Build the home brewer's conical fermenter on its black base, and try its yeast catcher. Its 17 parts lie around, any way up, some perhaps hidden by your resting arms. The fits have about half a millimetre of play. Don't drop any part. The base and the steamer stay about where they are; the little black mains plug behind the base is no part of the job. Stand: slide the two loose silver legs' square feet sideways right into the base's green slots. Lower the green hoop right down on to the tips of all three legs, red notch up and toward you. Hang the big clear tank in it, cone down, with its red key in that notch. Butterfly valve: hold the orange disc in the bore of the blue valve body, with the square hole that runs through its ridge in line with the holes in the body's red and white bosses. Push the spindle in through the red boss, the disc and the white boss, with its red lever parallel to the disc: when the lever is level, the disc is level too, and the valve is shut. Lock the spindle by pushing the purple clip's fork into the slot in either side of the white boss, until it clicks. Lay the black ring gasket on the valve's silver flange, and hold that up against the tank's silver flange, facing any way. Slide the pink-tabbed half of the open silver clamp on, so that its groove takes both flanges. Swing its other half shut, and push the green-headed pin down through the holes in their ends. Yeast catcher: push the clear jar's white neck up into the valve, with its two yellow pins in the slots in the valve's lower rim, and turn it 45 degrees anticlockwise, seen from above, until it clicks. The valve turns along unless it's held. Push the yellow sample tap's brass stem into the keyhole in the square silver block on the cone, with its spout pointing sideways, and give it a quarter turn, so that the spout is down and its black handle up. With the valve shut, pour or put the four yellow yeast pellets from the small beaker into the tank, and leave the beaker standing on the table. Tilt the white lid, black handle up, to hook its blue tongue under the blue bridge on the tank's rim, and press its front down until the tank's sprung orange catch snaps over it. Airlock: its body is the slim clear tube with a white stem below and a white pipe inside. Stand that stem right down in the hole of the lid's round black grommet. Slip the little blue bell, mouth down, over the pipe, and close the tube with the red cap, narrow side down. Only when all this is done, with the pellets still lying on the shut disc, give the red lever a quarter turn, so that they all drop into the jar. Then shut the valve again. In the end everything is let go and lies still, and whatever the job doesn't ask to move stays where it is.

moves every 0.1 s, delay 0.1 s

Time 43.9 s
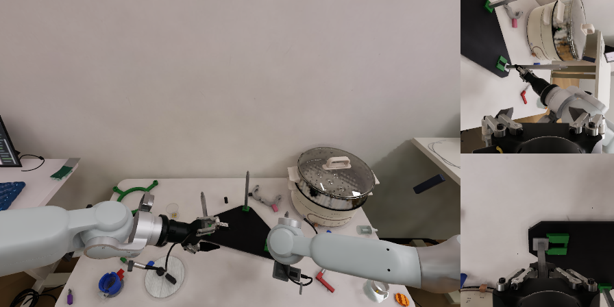C540 R541694353515586549404500529012e607596282 L496638324583553516552415509090e364560269

R491501500
R489501501
R490501501
R492501500
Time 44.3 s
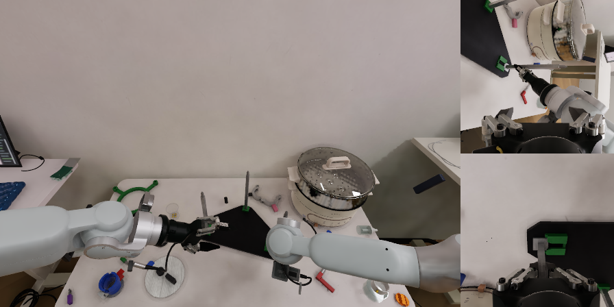C540 R540694353515586548404500529012e606595283 L496638324583553516552415509090e364560269

R493501500
R493501500e497497504
R493501500e497497504
R493500500
R493500500
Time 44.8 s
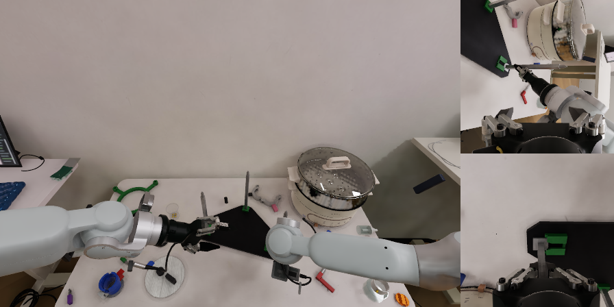C540 R540694353515586548404500529012e606595283 L496638324583553516552415509090e364560269

R493501500
R493501500
R493501500
R493501500
R493501500
R493500500
R489500501501498501506
R486500503
R483500503
R489500502
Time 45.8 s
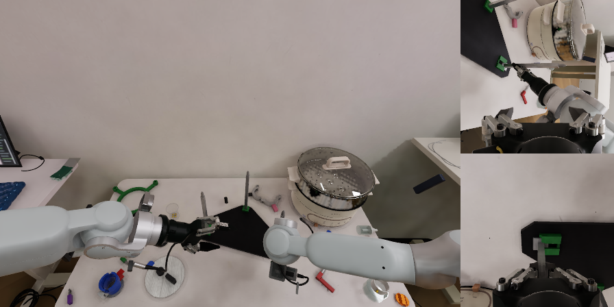C540 R536694354513586550404499527012e604595284 L496638324583553516552415509090e364560269

R492500502
R492500502
R492500502
R492500502
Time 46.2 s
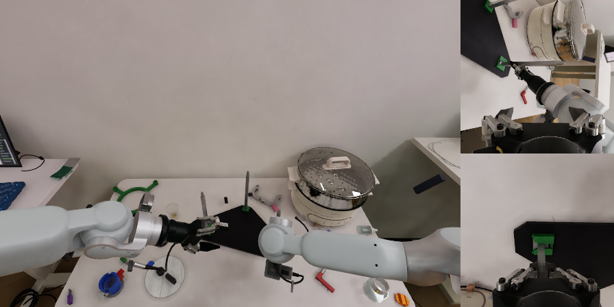C540 R534694355513586550404499527012e602596286 L496638324583553516552415509090e364560269

R495500501e495495506
R496500501e497495505
R496499500
R496500500
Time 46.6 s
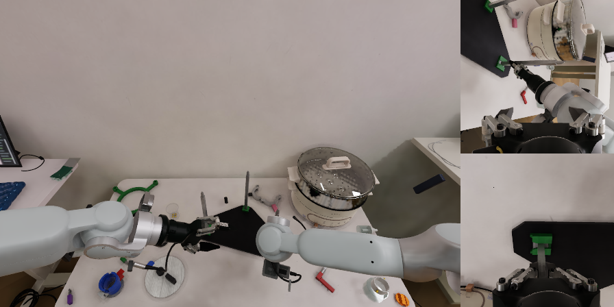C540 R534694355514586549404500528012e601595287 L496638324583553516552415509090e364560269

R496500500
R496500500
R496500500
R496500500
R496500500
R496500500
R496500500
R496500500
R496500500
R496500500500500501520
R496500500500500501520
R498500500500500500515
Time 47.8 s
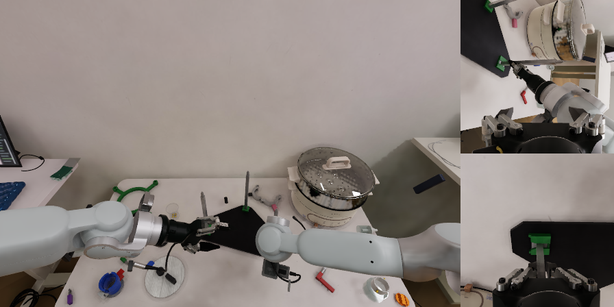C540 R532694355513586549404499527027e601595288 L496638324583553516552415509090e364560269

R502500500500500500505
hold
R502500500
hold
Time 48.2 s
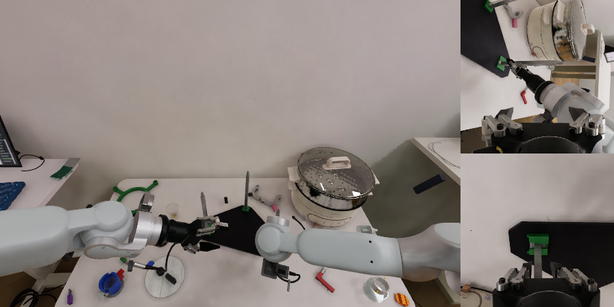C540 R532694355513586550404499527031e601595288 L496638324583553516552415509090e364560269

hold
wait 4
R500496497 L489506509501500503460
R499492495 L479513517503500506460
R498489495 L472516523504500508460
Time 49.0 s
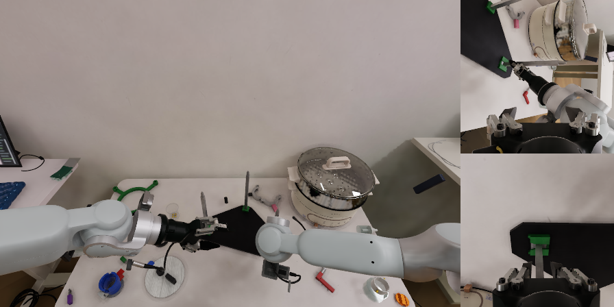C540 R532693353513586549404499527031e601595287 L492641327581556516555417507061e364559269

R498492498 L482510514502500505473
R499493498 L482509516502500505485
R499491497e500490504 L478513517503501506493
R498489496e500488505 L473516523504500508500
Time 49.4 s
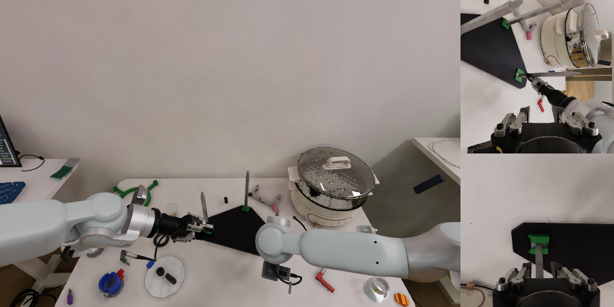C540 R532690352513586549404499527031e602593287 L484646334577562518562422504035e364559269

R499491499 L483510514503500505500
R499492497 L484510514503501505500
R499492495 L479513517503501506500
R498490495 L473516523503500507500
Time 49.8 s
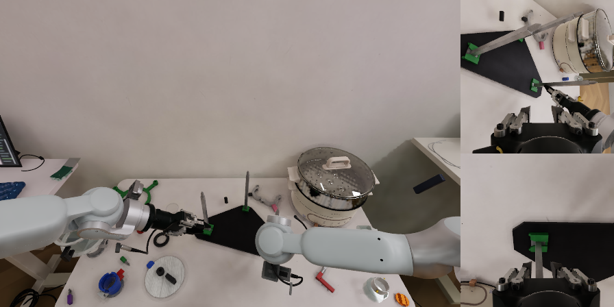C540 R531686350513586549404499527031e603590288 L476651340571567520569427500034e364558269

R499493498e498489505 L483509514502500504500
R499496501e497488506 L484510514503501504500
R500498502 L479513517503501506500
R498499501 L473517522503500508500
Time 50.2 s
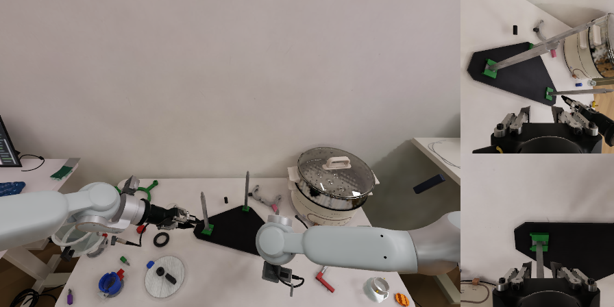C540 R532685350513586549404499527031e603587289 L467655347566571522574433496034e365558271

L483511513502500505500
R498499500 L483511513502501505500
Re496491506 L478515516503501506500
Re496490506 L473517521504501507500
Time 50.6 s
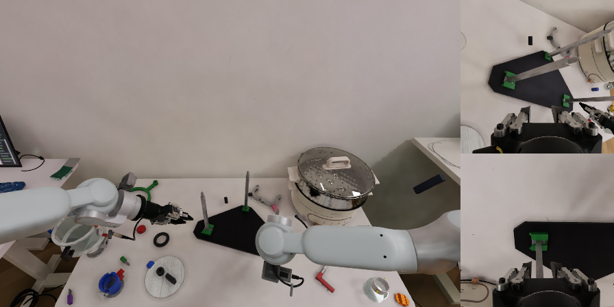C540 R531685349513586549404498528031e602586290 L459660354560576525579439492034e366558273

R500499502 L483511512502500505500e507492509
L484511513501500505500e508490511
L479512518503501506500
L471516523504501508500
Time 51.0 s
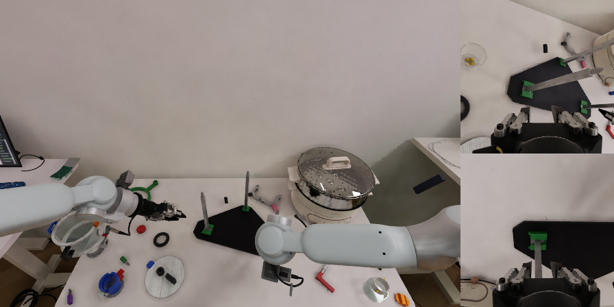C540 R531684350513586550404499527031e602584291 L451665360554579527584446489034e368556276

Re496491505 L482511513502500505500
Re496489506 L484511513502500505500
R501498502 L479514517503501506500e510495512
L473517521504501507500e512495515
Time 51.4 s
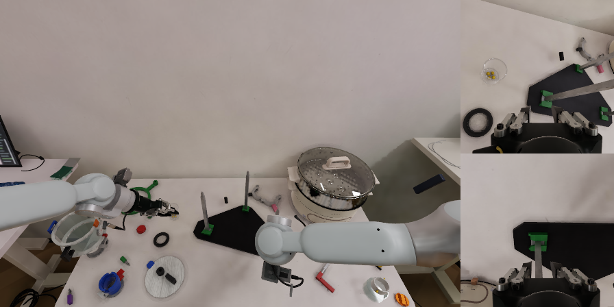C540 R531685350513586550404499527031e601582292 L442671368547583531588455486034e371556279

L481511514502500505500
L482510514502500505500
L479513517503501506500
Re496492505 L473517520504501508500
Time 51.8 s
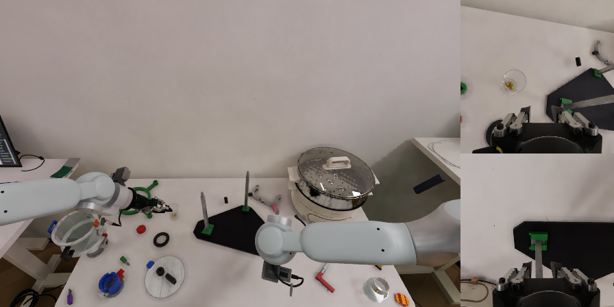C540 R531685350513586550404499527031e601581292 L435675374542585533591462484034e374556283

Re496491505 L482512513502500505500
L483511513502500505500e510499511
L478514517503501506500e512501513
L472516521504501508500
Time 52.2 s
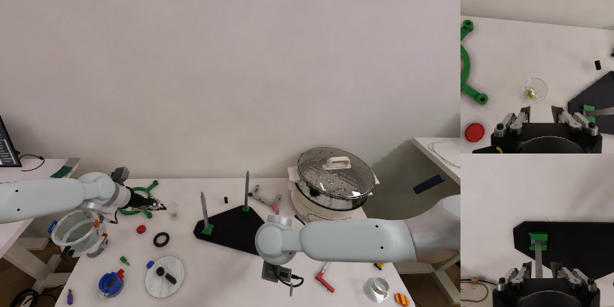C540 R531684350513586550404499527031e600580293 L427680380535586537594470482034e377557287

L481510514502500505500
L483511512502501505500
Re496493504 L479514517503501506500
Re496493504 L473518520503501507500
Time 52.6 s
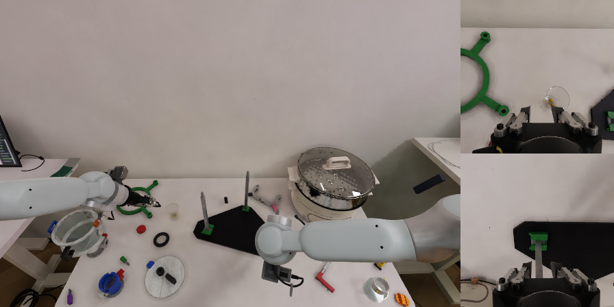C540 R531685349513586549404499528031e600579293 L418685387528587540596479480034e381559290

L482512512502501505500
L482511513502500505500
L478514517503501506500
L475516519503501507500
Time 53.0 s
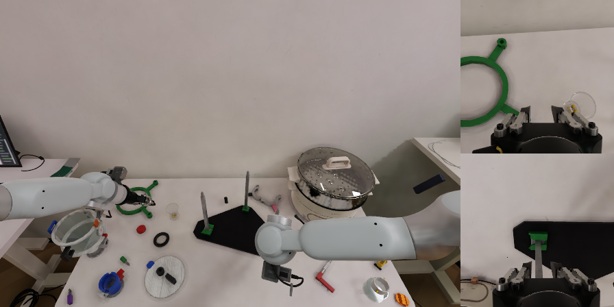C540 R531684350513586550404499527031e600578294 L410690393522588543597487478034e384563294

L481511513502500505500
L486509511502500504500
Re496494503 L487509511502501504500
Re496494504 L488509509502501504500
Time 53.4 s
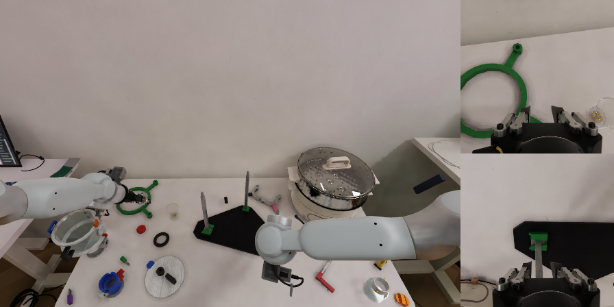C540 R531685349513586549404499528031e599577294 L403694399516587546597494477034e387568296

L490507508502500503500
L492506506501500503500
L494505505e509502507
L495504504501501502500e509501506
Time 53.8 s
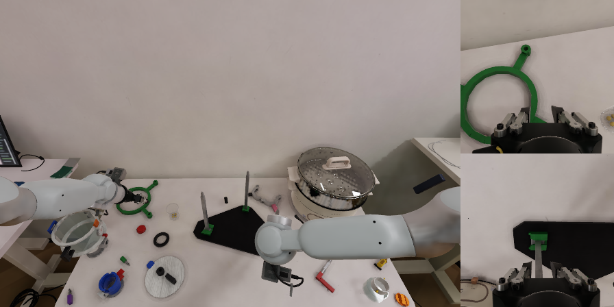C540 R531685350513586550404499527031e599576294 L400696401513587547597498477034e390570298

L494503504
L494502505501500502500
L495503505
L498503502
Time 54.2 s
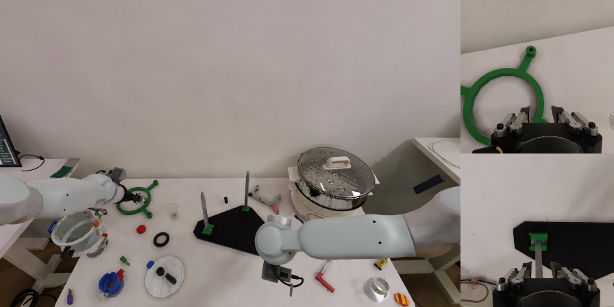C540 R531685350513586550404499527031e599576294 L397697403511587549597501477034e392571299

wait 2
L502501499
hold
L503508502
L505514504499501499500
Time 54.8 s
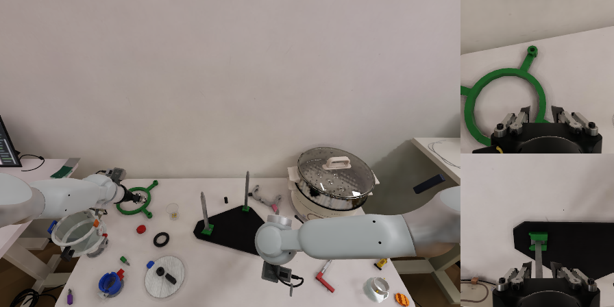C540 R531685350513586549404499527031e599576294 L398698404511587548597501477034e393573300

L505516505
L501511505
L500508505
L501507504
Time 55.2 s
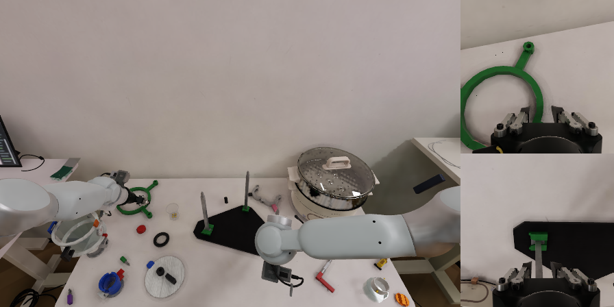C540 R531685350513586549404499527031e599576294 L399703405512587548597500476034e397578301

L500507504
L500506504e512508505
L500506504e512508505
L499505504
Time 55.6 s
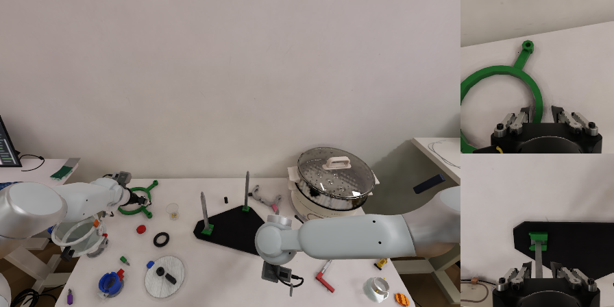C540 R531685350513586549404499527031e599576294 L400706407513587548597499476034e399581302

L498503502
hold
hold
hold
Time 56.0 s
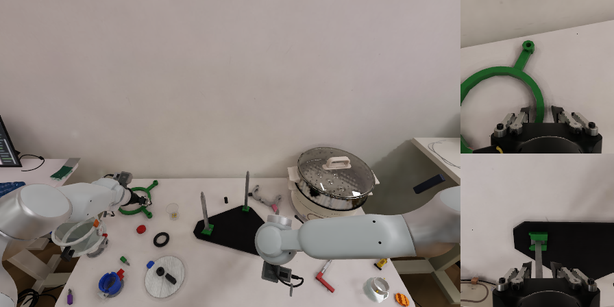C540 R531685350513586549404499527031e599576294 L400707407512587548597500476034e401583303

hold
L500500500500500500465
L500500500500500500465
L500500500500500500476
L500500500500500500488
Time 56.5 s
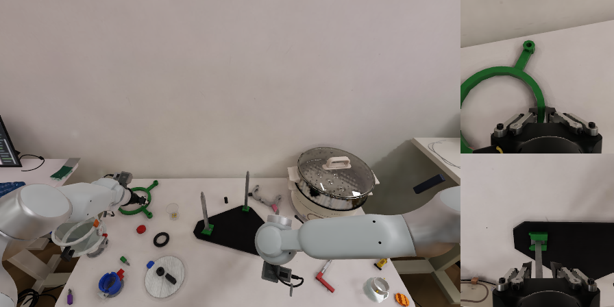C540 R531685350513586549404499527031e599576294 L400707407512587548597500476012e400581303

L500500500500500500488
L500500500500500500488
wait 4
R497497497504497502500 L500485500
R494493494507493505500 L500470499
R498496491505494505500 L499469502
R502496492505495504500 L505470498500500497490
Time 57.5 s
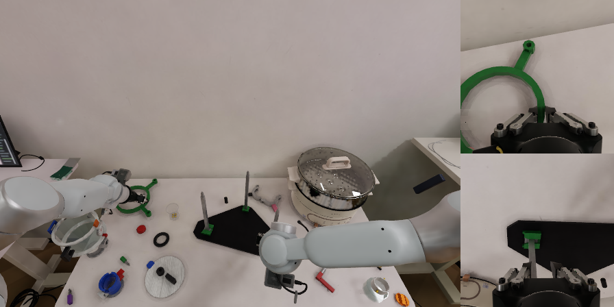C540 R529683348505583556402492520031e602576292 L399699407512587548597500476012e397575302

R500495493506495505500 L512471489498500494490
R499496491505494505500 L512465489498499493490
R500496491506494505500 L515465488498499491490
R500496491506495505500 L518468485497499490490
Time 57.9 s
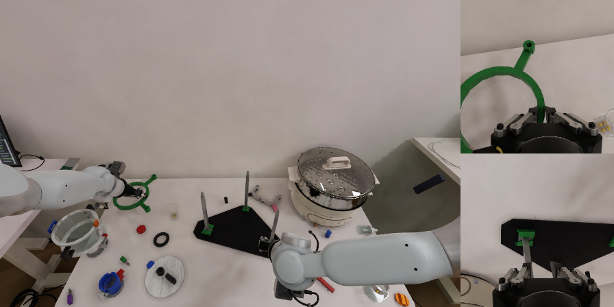C540 R526679347493576564402483509031e608575287 L404688401520587544597490477012e391564299

R500498490505495505500 L518468484497499490490
R501500493503497503500 L513478492499500494490
R502500493503497503500e513508484 L514479491499499494490
R498496493505495504500e516509480 L518476485498499491490
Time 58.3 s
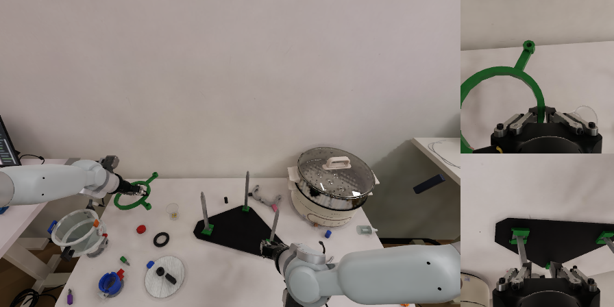C540 R525677345484571569403477501031e613576281 L410680396528587541595479479012e386556294

R500498490505494505500 L519470483498499489490
R502500493503497503500 L513479490499499493490
R504501493503498503500 L515482489498499493490
R498497493505495504500 L519479483497499490490
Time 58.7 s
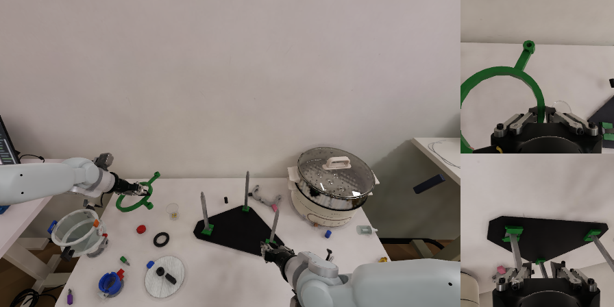C540 R523675343475564572404471493031e618578275 L416672389537584538593467482012e381551289

R500498490505494504500 L521473481497498488490
R502500494503497503500e511508482 L514482489499499493490e497486493
R502500494503497503500e511510480 L517484488499500492490e498487494
R499498493505495505500 L519482481497499490490
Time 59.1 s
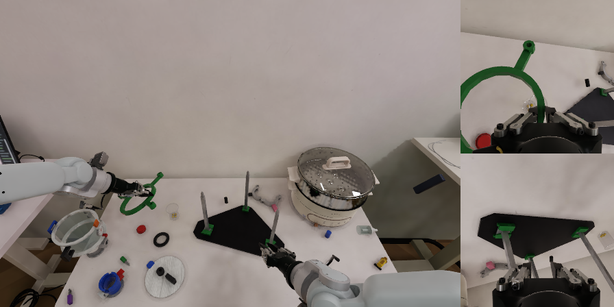C540 R521673340466558574407467483031e621579270 L423664383548580536588455484012e377548284

R501498492506495505500 L520480477496498488490
R502499492506495504500 L523479477497498487490
R501499491506494504500 L525480477497498486490
R502499492505495504500e510508479 L524481478496499487490e494493489
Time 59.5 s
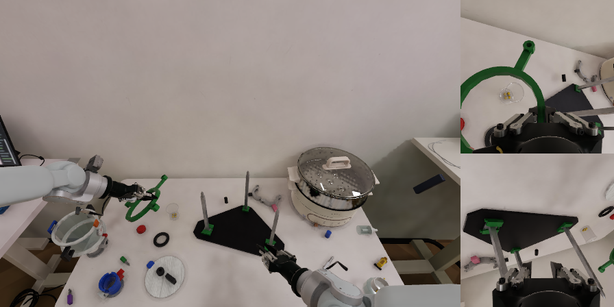C540 R519670337454547576412462470031e624581264 L430658373560573533579439491012e373545279

R502499493505495505500e509510477 L524481478496499487490e495492490
R502499493506495506500 L522481477496499487490
R503500493506495504500 L520484477496498488490
R501500492506494504500 L520483477497498488490
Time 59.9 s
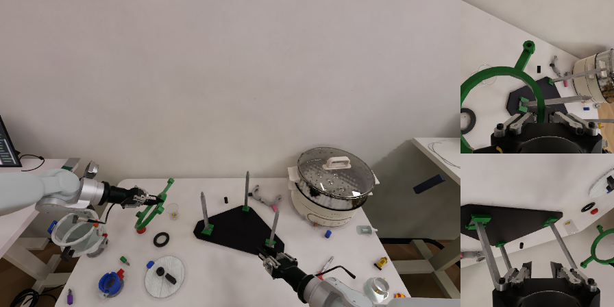C540 R517668334444536575419459459031e627584258 L439651364572563531567425497012e370545274

R500498492507494505500e504509485 L522481475497499486490
R502500493505495504500e504511483 L519484477496499487490e494498489
R502500493505495505500 L517485477496498487490e495498490
R500497493507494505500 L518484474496498486490
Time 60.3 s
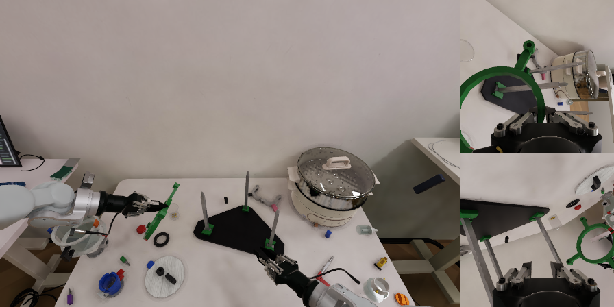C540 R515665331435523572427456447031e628587254 L447645355581550529552415503012e366546269

R500500494506495503500 L515487477496498488490
R498499493506494504500e501513489 L516489476496499488490
R496497491507492506500e500518485 L519488473496498485490
R502501494505495505500 L514493478496498488490
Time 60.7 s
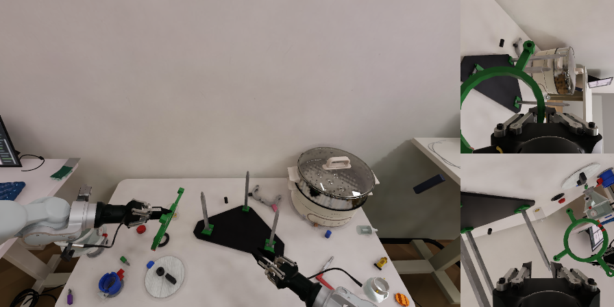C540 R513661328426510566437458435031e627590251 L453640345589536529535407509012e363548264

R502502493505496504500 L516496477496499488490
R497497492507493505500 L520494475496498485490e498509500
R498499494505495505500 L517498477496498488490
R500501495505496504500e496523481 L519501477495499489490
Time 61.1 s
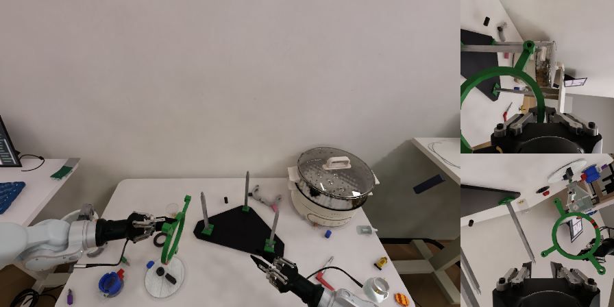C540 R512660326420499560445460427031e627597246 L459639335593522529518403515012e362552263

R497498492506494505500 L523498476496498487490
R499500493505495505500 L524500475496499488490
R498500494505495505500e492523485 L525498476496499488490
R498498494506495505500 L528496478496499488490
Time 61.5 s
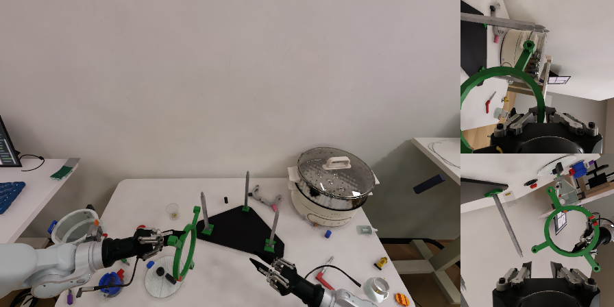C540 R510657323415488552456463418031e625605241 L468638327595508531501402520012e362557266

R498500494506495505500 L529496475495499487490
R497499494506495505500 L530493476495499487490
R497498495506495505500 L530492476496499488490e504522508
R497498494505495505500 L529491478496499489490e504522508
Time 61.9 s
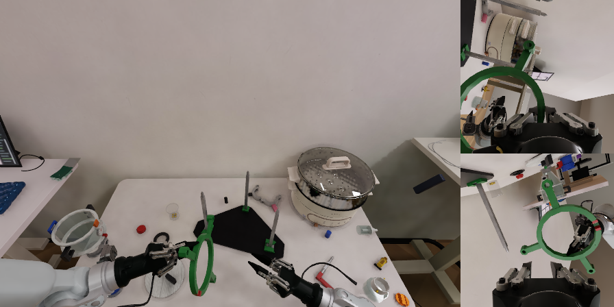C540 R508655319412477542466469411031e621613237 L479636318594494533485405526012e365563271

R499500498503497503500 L519494485497499492490
R499500499503498502500 L516494488498499494490
R499499498503497503500e489518488 L515493490499499494490
R499500497503498503500e488519485 L516492488498500494490
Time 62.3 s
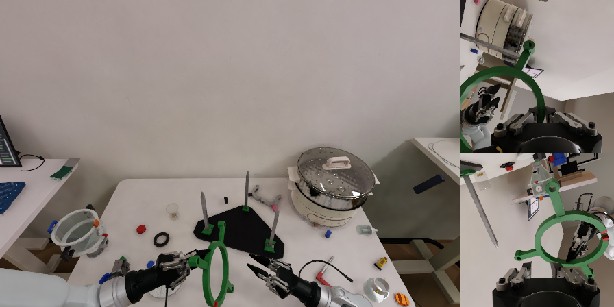C540 R507653318411471535472472408031e618618236 L486634312593486535475408529012e366569274

R500501499502499502500 L512494491498500495490
R500502498 L509495493499500496490
R501501500501499501500e492512489 L508496495499500497490
R500500499e489515486 L507496496499499497490e506502509
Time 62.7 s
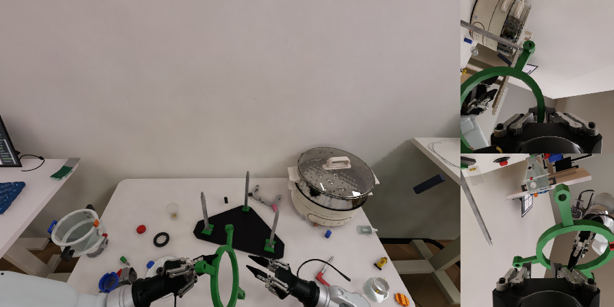C540 R507653317411468532475475406031e614623233 L490633309592482535470410531012e368572276

R501501500500500502500 L507495496e507502509
R500502498500499501500 L507496494500500498490
R500502500501499501500 L506495496500500497490
Re491511490 L504497497
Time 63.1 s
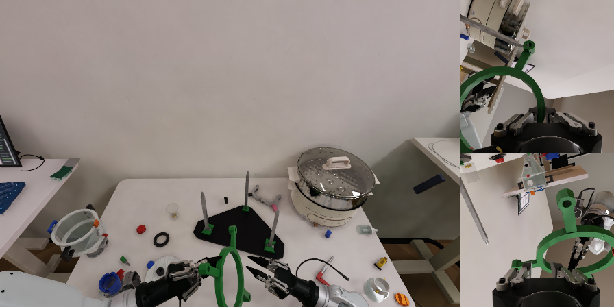C540 R506653316411465530477475406031e612627230 L492631308591479536467411532012e370573279

R501501502e492509489 L502498499
R502501502
R501503499 L500498501
R502501501
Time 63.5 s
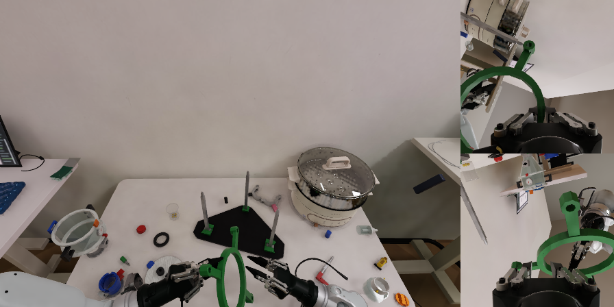C540 R506653316411465530477475406031e610629228 L493631308591479536467411532012e371574279

hold
hold
hold
hold
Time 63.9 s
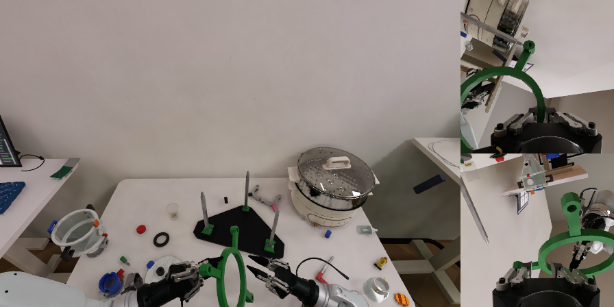C540 R507652317411465531477476406031e610629228 L493631308591479536466411532012e371574279

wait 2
R492498502
R486495504
R486492504
R488492504e486514492
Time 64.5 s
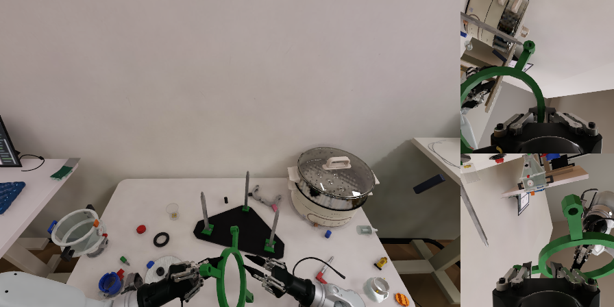C540 R503652318411466531477475406031e608630228 L493631308591479536466411532012e371574279

R489494504e484516489
R492493504
R494496502
R494496502
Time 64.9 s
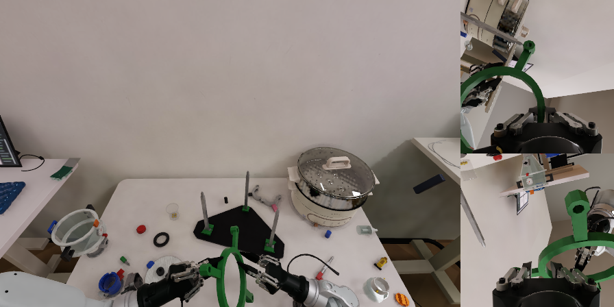C540 R500651319411465531477475406031e604634226 L493631308591479536466411532012e371574279

R493495502e489509494
R492494503e487511493
R494494503
R497497501
